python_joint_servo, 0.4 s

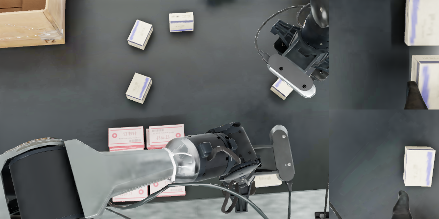R joints 12 103 -61 0 52 -125, 311 -231 108, 0 0 -100, 70 71 0, 53. L joints -70 119 -78 -3 43 17, 118 -108 72, 1 -16 -99, -100 -5 0, 36. Camera -3 -1 853, 31 3 -95, -3 -100 -4
right.servo_j([0.202, 1.806, -1.069, 0.008, 0.902, -2.179])
right.gripper.move(0.053)
left.servo_j([-1.226, 2.085, -1.354, -0.057, 0.745, 0.297])
left.gripper.move(0.036)

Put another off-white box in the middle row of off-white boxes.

right.servo_j([0.204, 1.823, -1.035, 0.008, 0.844, -2.179])
right.gripper.move(0.054)
left.servo_j([-1.218, 2.099, -1.341, -0.062, 0.716, 0.309])
left.gripper.move(0.029)
